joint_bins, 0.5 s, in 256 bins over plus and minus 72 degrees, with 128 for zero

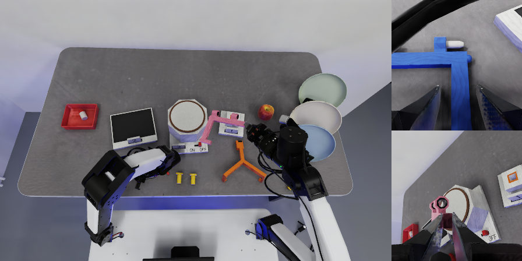R joints 16 55 66 -39 -9 51, 299 -196 310, 79 37 -48, -14 -66 -74, 10. L joints -43 115 62 -64 -41 -130, 249 216 11, 18 71 -68, 97 -25 0, 39. Camera -1 -6 942, 41 -4 -91, -2 -100 3

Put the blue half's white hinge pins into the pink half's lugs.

128 128 128 128 128 128 0 128 127 127 129 128 128 0
